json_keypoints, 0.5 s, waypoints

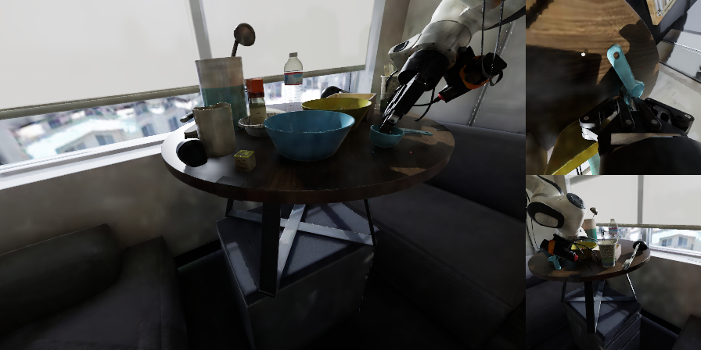R 426 4 27, 6 66 -75, -57 64 51, 16. Camera 218 463 171, 74 -48 -47, -58 -81 -7
{"arm": {"points": [419.7, -74.4, 117.2, 436.8, -7.2, 17.6, 416.2, 15.7, 36.0]}}

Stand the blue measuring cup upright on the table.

{"arm": {"points": [418.9, -77.8, 112.7, 438.2, -13.5, 10.2, 410.5, 18.0, 36.7]}}
